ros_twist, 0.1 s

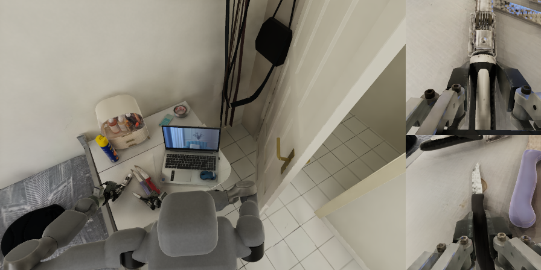R 298 294 11, 32 76 -57, 86 -49 -17, 16. L 386 437 22, 62 -29 -72, -43 -90 0, 28. Camera -93 -30 1335, 53 -3 -85, -5 -100 0

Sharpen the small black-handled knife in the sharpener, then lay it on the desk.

right_twist: {linear: {x: 0.000, y: 0.000, z: 0.000}, angular: {x: 0.00, y: 0.00, z: 0.00}}
right_gripper: {position: 0.000}
left_twist: {linear: {x: 0.000, y: 0.000, z: 0.000}, angular: {x: 0.00, y: 0.00, z: 0.00}}
left_gripper: {position: 0.000}
